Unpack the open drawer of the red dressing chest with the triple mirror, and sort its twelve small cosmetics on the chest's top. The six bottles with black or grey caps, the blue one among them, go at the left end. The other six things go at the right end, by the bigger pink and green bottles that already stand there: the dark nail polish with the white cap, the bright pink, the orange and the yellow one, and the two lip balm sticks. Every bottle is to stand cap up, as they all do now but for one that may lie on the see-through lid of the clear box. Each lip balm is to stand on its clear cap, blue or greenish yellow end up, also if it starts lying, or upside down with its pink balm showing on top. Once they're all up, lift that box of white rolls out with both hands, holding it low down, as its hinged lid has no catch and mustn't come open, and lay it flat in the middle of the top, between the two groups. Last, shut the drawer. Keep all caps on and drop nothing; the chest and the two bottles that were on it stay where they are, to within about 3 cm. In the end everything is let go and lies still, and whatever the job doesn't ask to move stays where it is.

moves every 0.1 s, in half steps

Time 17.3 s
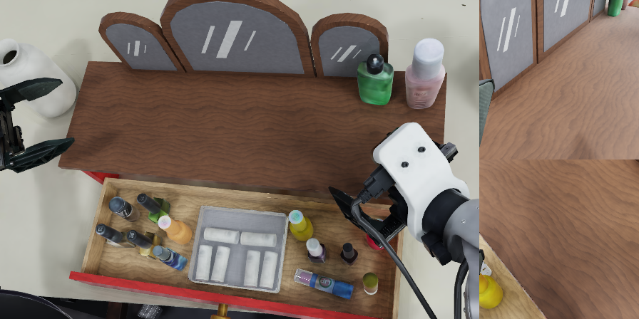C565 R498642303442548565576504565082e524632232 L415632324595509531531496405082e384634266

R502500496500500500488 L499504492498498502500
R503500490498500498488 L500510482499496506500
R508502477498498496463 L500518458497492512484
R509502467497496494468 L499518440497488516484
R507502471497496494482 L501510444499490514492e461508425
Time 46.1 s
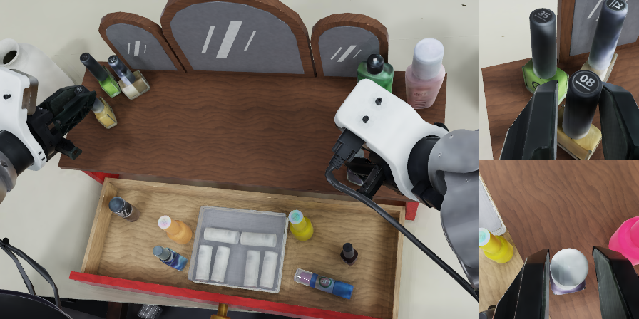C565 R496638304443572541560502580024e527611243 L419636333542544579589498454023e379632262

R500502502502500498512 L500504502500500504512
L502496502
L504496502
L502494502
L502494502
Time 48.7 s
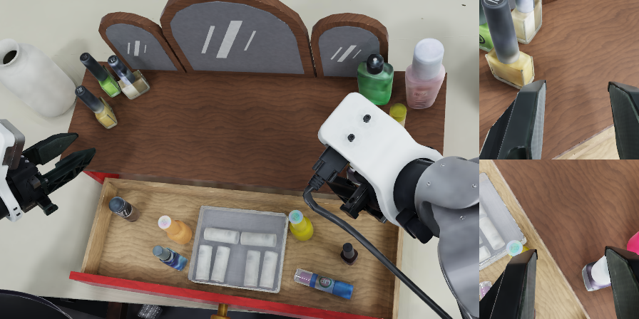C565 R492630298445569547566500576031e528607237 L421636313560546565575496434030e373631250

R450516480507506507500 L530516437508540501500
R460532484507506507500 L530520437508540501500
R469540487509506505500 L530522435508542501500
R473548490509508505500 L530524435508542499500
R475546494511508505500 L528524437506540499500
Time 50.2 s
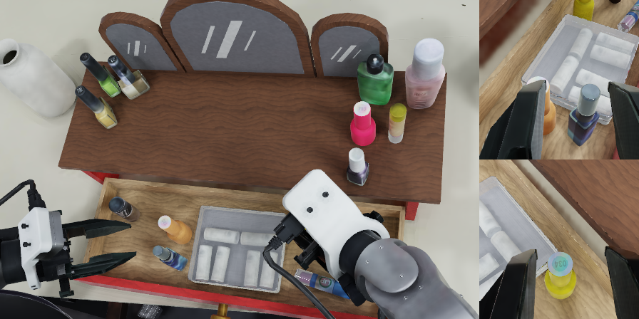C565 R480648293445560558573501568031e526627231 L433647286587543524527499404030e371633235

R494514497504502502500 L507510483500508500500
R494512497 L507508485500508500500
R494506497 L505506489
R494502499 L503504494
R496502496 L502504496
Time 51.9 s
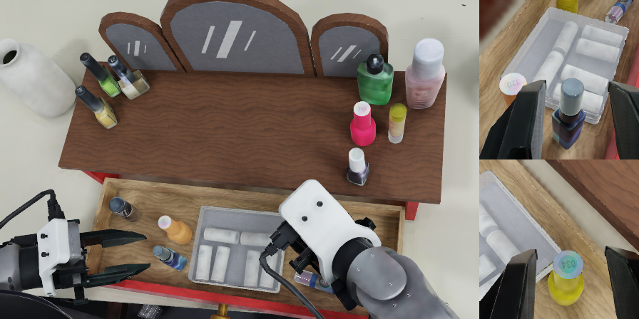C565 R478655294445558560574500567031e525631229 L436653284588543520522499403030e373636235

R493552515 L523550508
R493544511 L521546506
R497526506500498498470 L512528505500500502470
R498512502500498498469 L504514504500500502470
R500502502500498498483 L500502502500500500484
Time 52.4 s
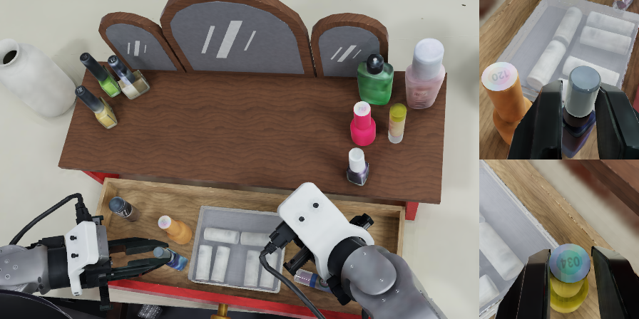C565 R477661296445559560574500567017e523635230 L439659285588543519522499402014e375640236

R500502500498500498484 L498502502500498500487
R502502500498500500484 L500502502500498500487
L500502502500498500487
R502480498 L500480502
R502460496 L498460500
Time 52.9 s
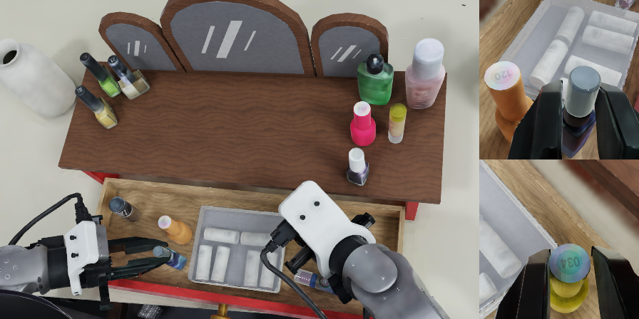C565 R478660295446560559574500567017e523633231 L439659285587544520523499403014e375639236

R495420492 L500420500
R493392491 L504390498
R493374487 L504368498
R494370480 L503362494
R494414482 L503410492
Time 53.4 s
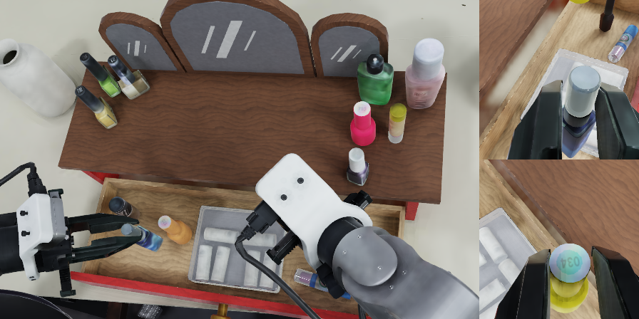C565 R477636294446559560573497568017e527623239 L439634286587544521523502403014e371631245

R497464488494500505490 L501462490494502499490
R496494496497500506490 L499494494
R500494502 L498494500
R500494504e502492496 L498494502
R500494504 L500494502
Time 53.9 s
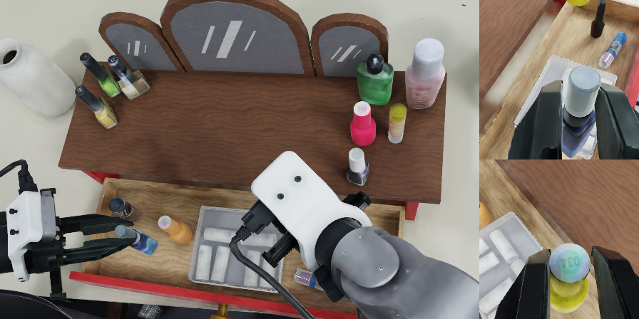C565 R477634293445559559573499568017e527619239 L439632285587544520522499403014e371628247

R500496504 L500494502
hold
hold
hold
hold
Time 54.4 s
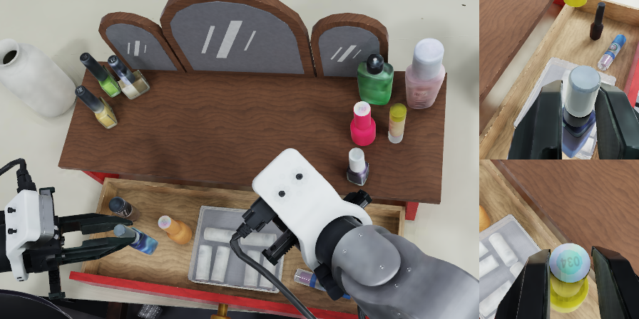C565 R477633294445559560573499568017e528619239 L439632285588544520522499403014e371628247

hold
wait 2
R510500499 L493500509500496500490
R520500500 L487500515500490500490
R549498504 L469500539500478500490
R567494506 L455502558500470500490
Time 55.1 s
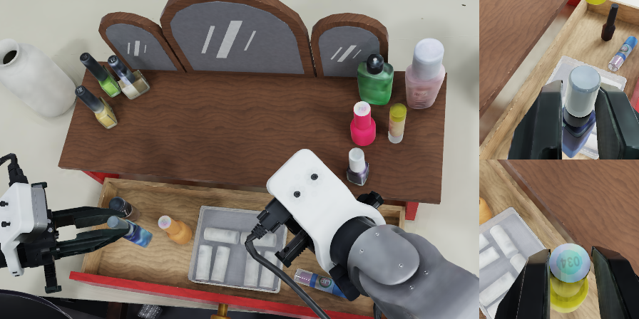C565 R479634293443559558572502569017e528620237 L437631287587543524527499404014e371628246

R567492508e503500468 L457500554500472500490
R567490510504504496490e505490465 L455500556500470502490
R567490508 L453500559500468502490
R575486509506502497490 L448502567500464502490
R579488509508502497490 L446500569502464502490
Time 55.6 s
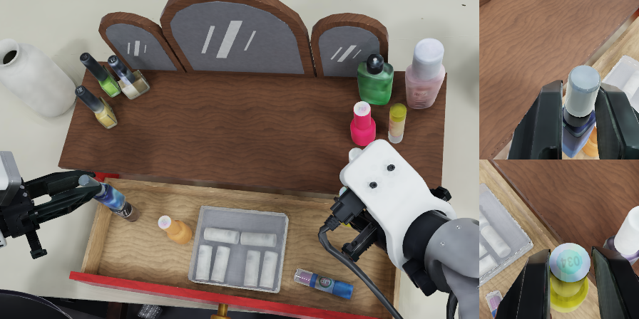C565 R494634293444560557573504568017e528620229 L428631300579543543548497413013e370628246

R574486513508502497490 L446500569502464502490
R570486520506500497490 L448502567500464502490
R559490531 L450502567500464502490
R554496539 L450502567500464502490
R541500552 L456502570500464502490
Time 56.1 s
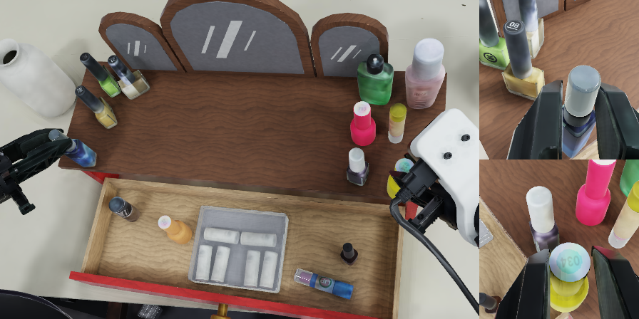C565 R508632300444558560573501568017e529616230 L416630317563543564572498431013e372628251

R538504559 L462504572500464502490
R534514563 L471510577498464502490
R538524563496502496490 L475518581498464502490
R530526547496502496490 L482518564498472504490
R523532528494502497490 L484522544498480504490
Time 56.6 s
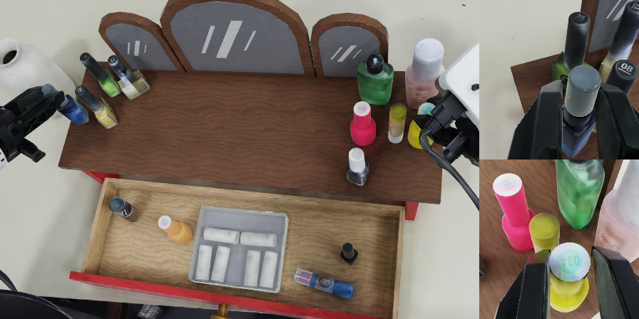C565 R515633313445557560574501567017e527614243 L411632332546544577586497450013e376629259

R516528517 L489522529500486504490
R507518511 L496516518502492504490
R503510506 L499506512504496504490
R498504502502500498516 L498504504502498504516
R498504502500500500516 L498504502500498502516
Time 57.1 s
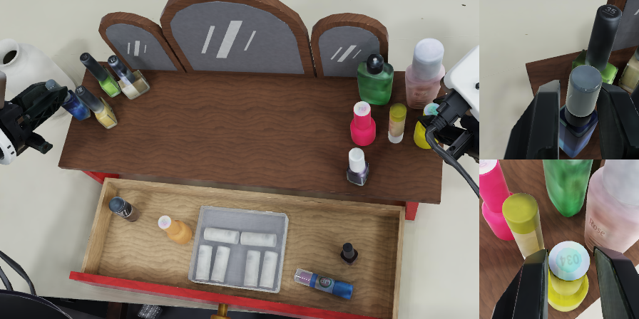C565 R517637314445559559573501568019e527616245 L410635335542544579589498454016e377630260

R496502502500500500512 L500504500500500502512
R496494502
R496494502
R496494502
R496494502
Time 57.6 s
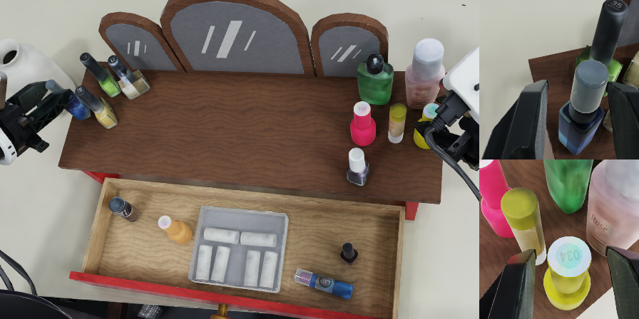C565 R516638314445559559574502568032e527616245 L409636336541545579589498455028e377630260

R504482496 L499486490
R511470489 L492474483
R520452478 L485456467
R525440470 L482444457
R518458478 L489462467
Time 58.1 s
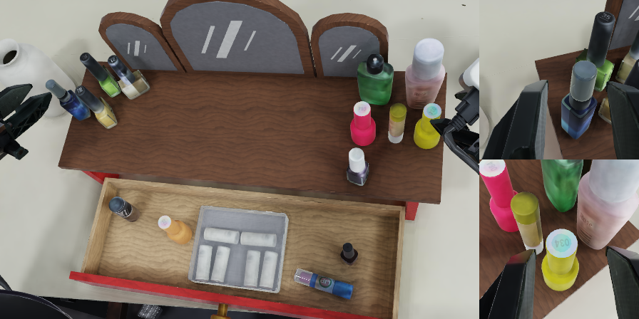C565 R520630311446560560574499567032e527612243 L406628331540544580589500455028e375628259

R507480489 L496482482
R502494498 L499496494
R502496498
hold
hold
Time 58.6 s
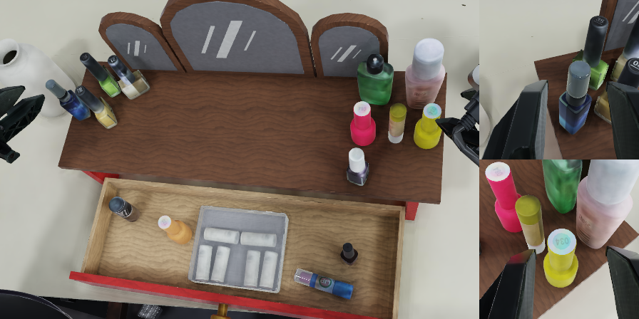C565 R521628310446559560574500567032e528611243 L406627329541544580589500455028e374627258

hold
hold
hold
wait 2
L503508492500504500500
L505514486500510500500
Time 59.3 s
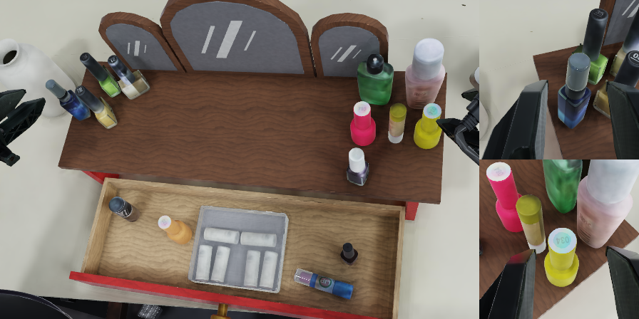C565 R521628310445559560574500567032e528611242 L406628329541545579589499454028e374627257

L512520473502522500500
L513522465504528500500
L516530456506534501500
L520532452508540501500
L520534450508542501505
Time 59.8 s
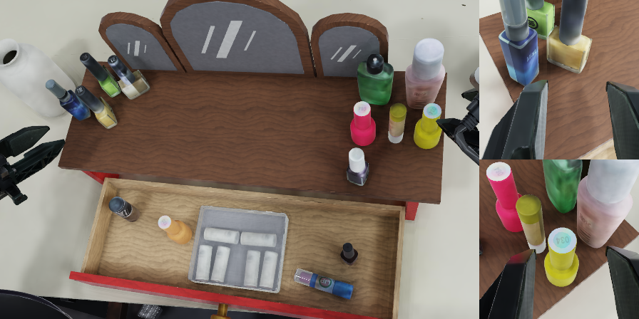C565 R521628310445559560574500567032e528611242 L409637319558546567577496436028e371629248

L519534448508542501505
L520534450508540501505
L516534456506536499500
L513528465504530500500
L509526471504524500500
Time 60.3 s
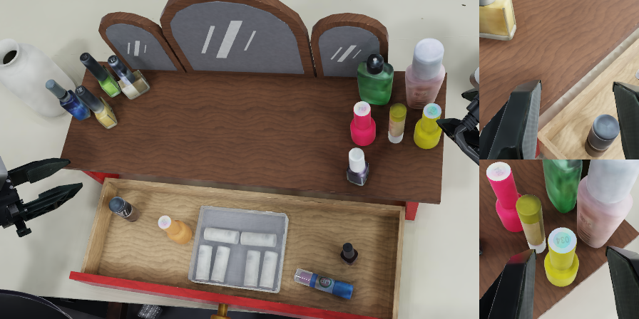C565 R521628310445559560574500567032e528611242 L413645308576543548554498416035e371631241

L508524475502520502500
L506522477502516502500
L504518482500512502500
L505516484500510500500
L505514486500510500500
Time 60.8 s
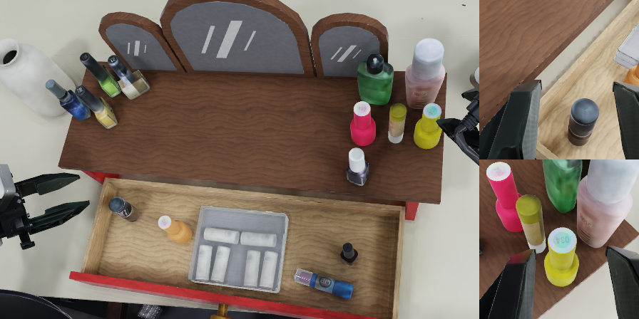C565 R521628310445559560574500567032e528611242 L415648303581543540545499411035e371632240

L505516486500510500500
L505516486500510500500
L503514488500508500500
L501510494
L502506496
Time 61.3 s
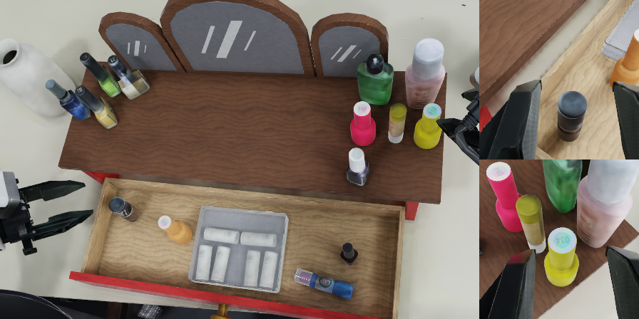C565 R521628310445559560574500567032e528611242 L415650301583543535540499408035e371633239

L502504498
hold
hold
hold
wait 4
L504512502
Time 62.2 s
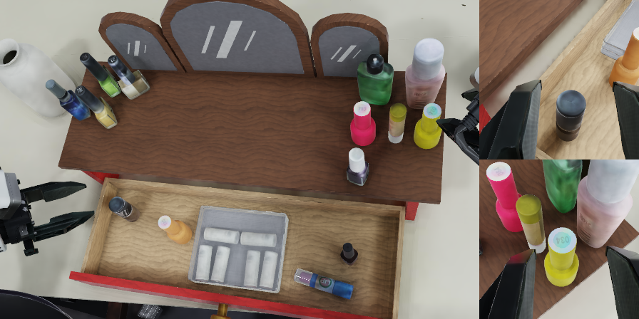C565 R521628310445559560574500567032e528611242 L415650301583543535540499408035e371633239

L507524505
L515548511
L519566514
L519562514
L513550511
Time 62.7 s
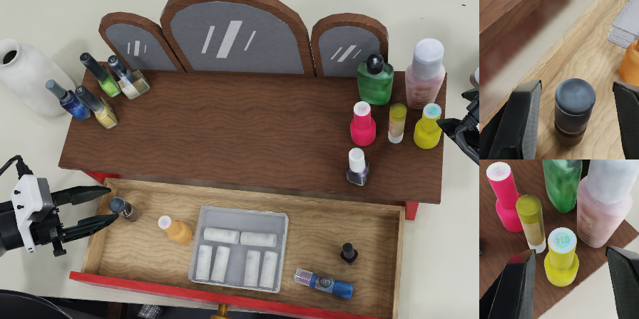C565 R521628310445559560574500567032e528611242 L419661303584543534539498408035e375639241

L511542507
L507526505500500502465
L504510504500500502465
L500502502502500502479
L500500502500500500479
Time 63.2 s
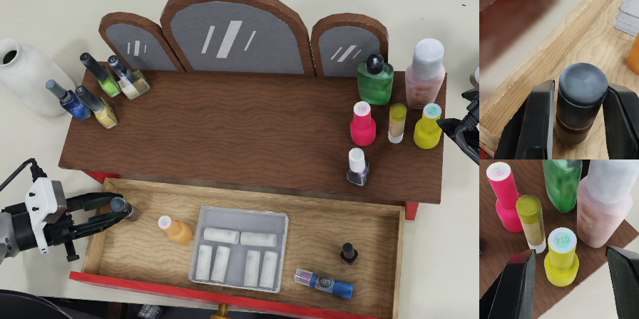C565 R521628310445559560574500567032e528611242 L420665303583543534539498408021e376640242

L500500502500500500479
L500480502
L500458502
L502420500
L504390500
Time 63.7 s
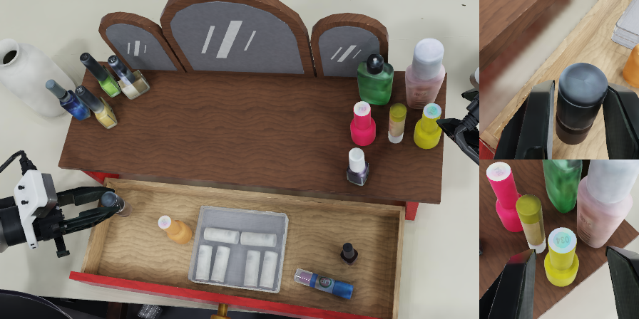C565 R521628310445559560574500567032e528611242 L420660304582545534539499408021e375638242

L504370496
L504360496
L506404497
L504452498
L502486498
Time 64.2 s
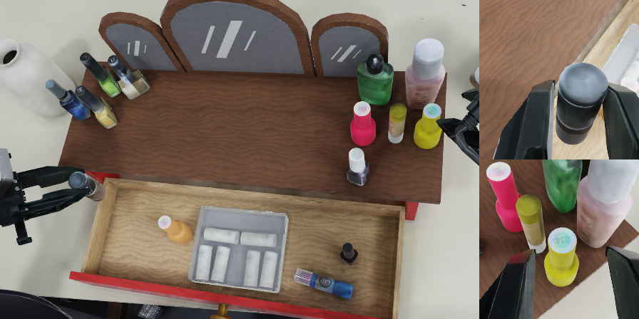C565 R521628310445559560574500567032e528611242 L420638303583545534539498408021e370628245

L500490500
L500492502
L498494502
L498494502
L498496502
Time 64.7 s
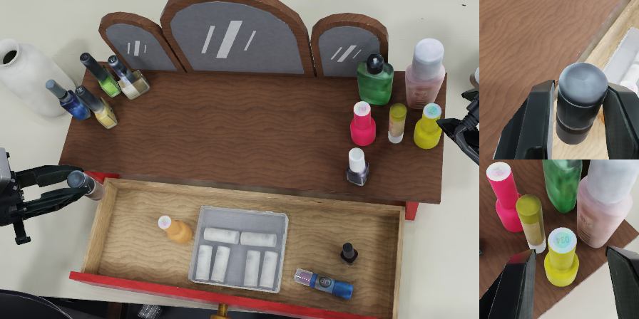C565 R521628310445559560574500567032e528611242 L420638303583544534539498408021e370628245

hold
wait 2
R490500499 L497498510500494500490
R480500496500496502500 L494498521502490500490
R457498492502492502500 L485498537500480500490
R443496491502490502500 L480502550498472500490
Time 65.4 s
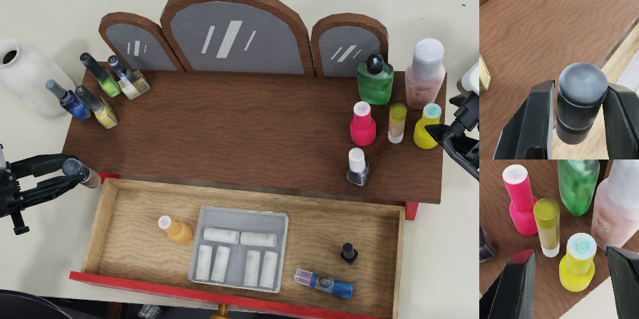C565 R518629309444559558573502569032e528611241 L419636307581543540544500410021e370628246

R427496489504488504500 L478506562496466500490
R421492487504486504500 L476508566496464500490
R414494484504484504500 L479516556496468500490
R412494484505484506500 L482526544496474500490
R416498484505486506500 L487528533498480500490
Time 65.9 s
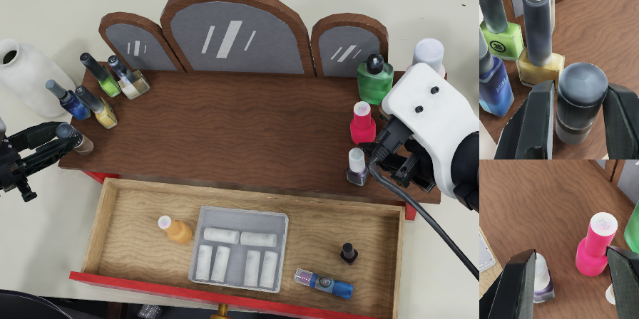C565 R502628306437556554566501575032e528613239 L415637320570543558564498423021e372629251

R416498484505486506500 L490522521498488502516
R414498482502484504500 L495516511500494504516
R418500483502486504500 L498512504500498504513
R420512483502486504500 L500508502
R420526481500486504500 L500508502
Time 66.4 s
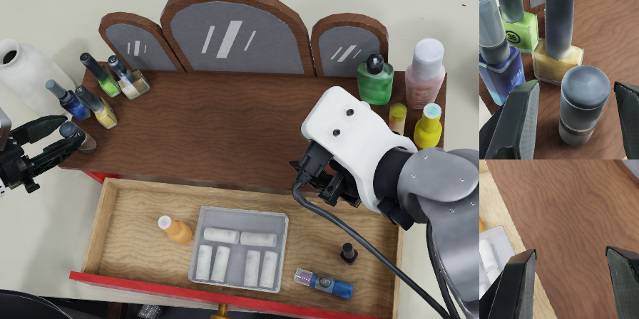C565 R484628303430552549557501582032e527617242 L414640322566544561568498427036e373630252

R424524483500486504500 L500506502
R426530483502486504500 L494498497
R426538483502484504500 L489488491
R428542482502484502500 L487480487
R430542486502486502500 L486470479
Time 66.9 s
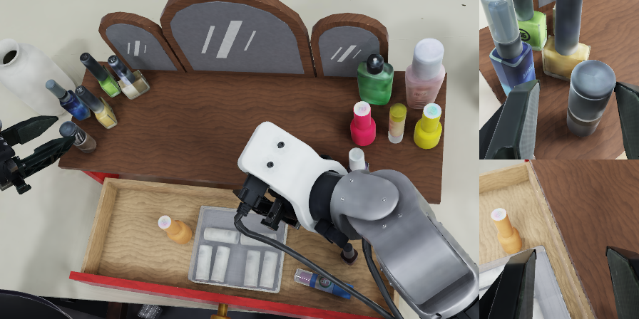C565 R466635299422549539547503588032e523626247 L411638321565544562569499428036e372629250

R429542488504486502500 L482466476
R430540486504486502500 L478462474
R428542486506486501500 L486474483
R432538486506486501500 L495488492
R439534488506488501500
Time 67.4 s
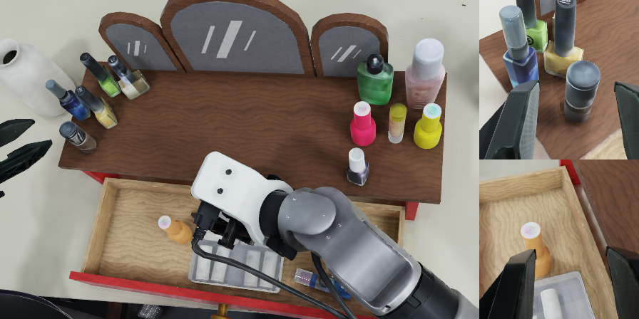C565 R452644296417546532538503593032e517634251 L408632318565544562569499428036e370626248

R451526490504490502500 L502504498
R459520492504492502500
R465516493504494502500
R469514495504494500500
R473512494504494500500
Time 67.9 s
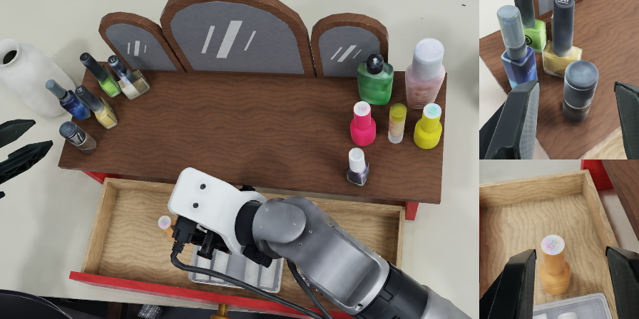C565 R444649295416545529533502594032e514637253 L408632318565544562569499428036e370626248

R478510496
R484506497
R482504498502496502500
R482504498
R478504496502496502500
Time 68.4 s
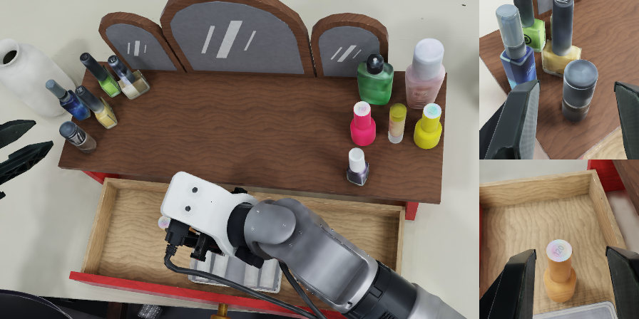C565 R442650294415545528532502595032e512638253 L408632318565544562569499427036e370626248

R480504496
R486502495
R490500497
R492498497
R492498497
R492496497
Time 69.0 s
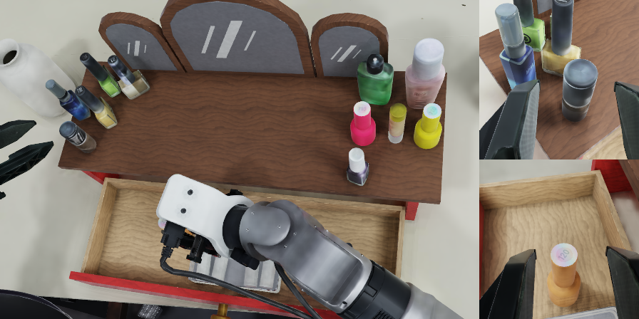C565 R440651294415545527531502595032e511639254 L408632318565544561569499427036e370626248

R492498497
R494498497
R496498498
R496496498
hold
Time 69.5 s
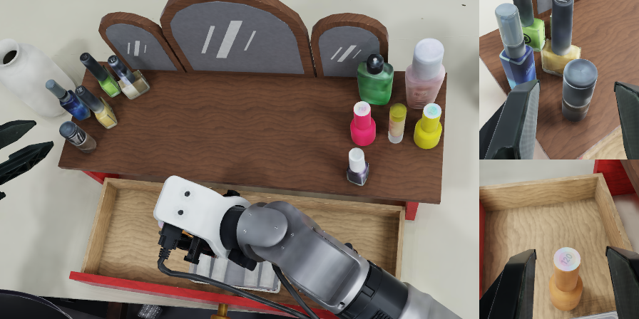C565 R440651294415545527531501595032e511639254 L408632318565544561569499427036e370626248

hold
hold
hold
R496512502
R492522503
R483546510
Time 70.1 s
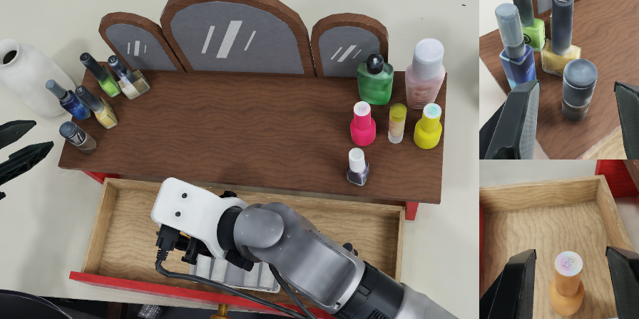C565 R438653294415544527530500595032e510640254 L408632318565544561569499427036e370626248

R477568512
R481560510
R489548507
R490536503
R494526501500498500469
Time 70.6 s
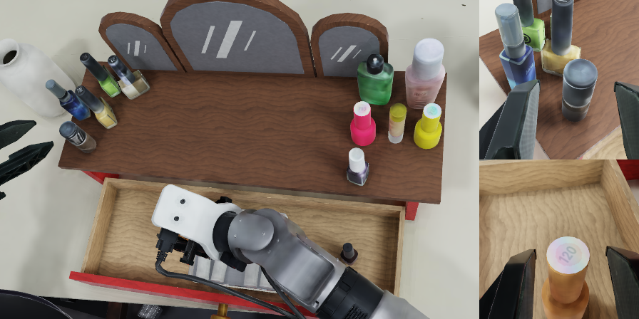C565 R435662296415544528531500595032e506644253 L408632318565544561569499427036e370626248

R498514500500498500469
R500506500500498500483
R502506498498500500484
R502506498498500500484
R502506498498500498484
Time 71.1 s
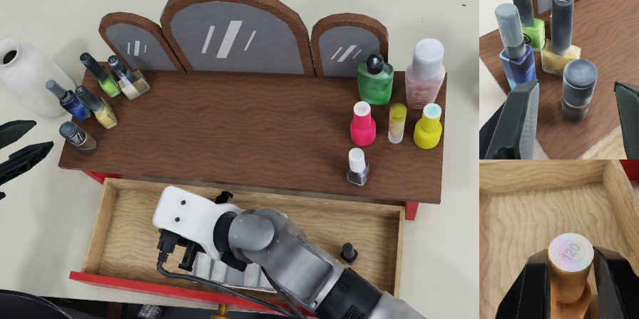C565 R434664296414543527530500595017e506644253 L408632318565544561569499427036e370626248

R502484498
R502464498
R502424498
R498390500
R500370498
